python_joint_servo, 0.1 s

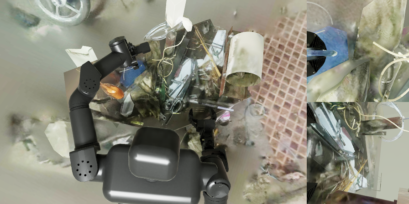R joints 45 -10 -6 -147 -10 25 4, 363 -235 103, 95 13 -30, 13 -99 0, 94. L joints -98 20 -117 -59 57 45 -44, 606 149 55, 10 -18 -98, -93 -37 -3, 11. Camera 5 3 1254, 30 2 -95, 8 -100 1
right.servo_j([0.784, -0.172, -0.098, -2.561, -0.176, 0.436, 0.067])
right.gripper.move(0.094)
left.servo_j([-1.715, 0.342, -2.041, -1.032, 1.002, 0.792, -0.771])
left.gripper.move(0.011)

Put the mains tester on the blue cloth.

left.servo_j([-1.685, 0.311, -2.075, -0.945, 0.852, 0.634, -0.908])
left.gripper.move(0.000)
